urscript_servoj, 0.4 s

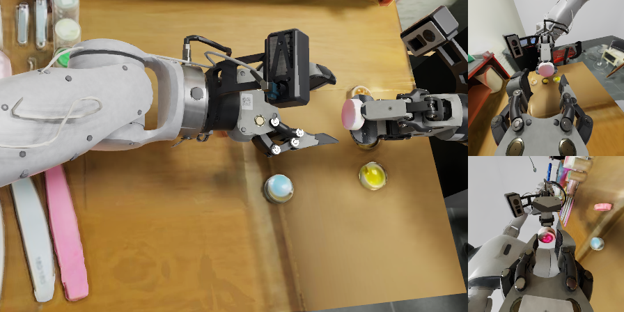R joints -29 -27 7 -87 64 -34 58, 366 -122 170, 0 100 -2, 18 -2 -98, 33. L joints 23 -55 3 -87 52 -25 31, 369 -80 169, -1 -100 -4, -98 1 -18, 55. Camera 137 204 704, 30 -29 -91, -8 -96 28
servoj([-0.5067, -0.4797, 0.1218, -1.5271, 1.1245, -0.5949, 1.0161]) # right
rq_move(185) # right
servoj([0.4063, -0.9669, 0.0482, -1.5136, 0.9066, -0.4316, 0.5333]) # left
rq_move(139) # left

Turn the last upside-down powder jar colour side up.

servoj([-0.4297, -0.3394, 0.1155, -1.6457, 0.9788, -0.4215, 1.0006]) # right
rq_move(255) # right
servoj([0.2678, -0.9113, 0.0777, -1.6003, 0.9602, -0.5029, 0.3215]) # left
rq_move(138) # left
